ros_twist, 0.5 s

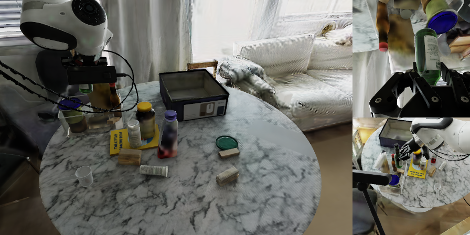R 622 173 263, 25 68 -68, -87 47 15, 47. Camera 224 -512 566, 67 47 -57, 58 -82 1

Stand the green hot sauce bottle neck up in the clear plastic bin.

twist: {linear: {x: 0.019, y: 0.015, z: -0.195}, angular: {x: -0.02, y: -0.11, z: 0.10}}
gripper: {position: 0.007}
